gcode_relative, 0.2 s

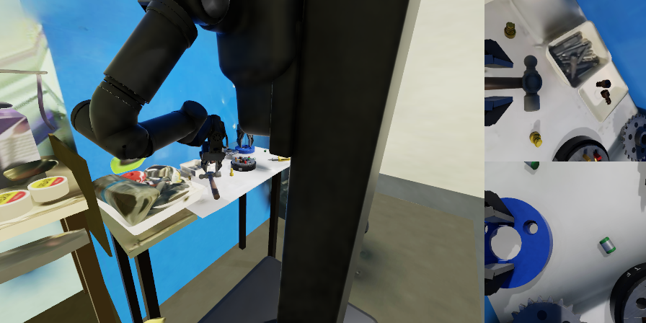R 378 -376 47, 0 0 -100, 46 89 0, 50. L 220 15 69, 44 -24 -86, -57 -82 -6, 35. Camera -402 537 393, 62 -70 -35, -75 -66 0

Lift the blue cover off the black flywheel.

T1 G91 G1 X0.3 Y0.0 Z-7.7 A0.0 B0.0 C0.0 S8.0
T2 G91 G1 X0.0 Y0.0 Z0.0 A0.0 B0.0 C0.0 S35.5
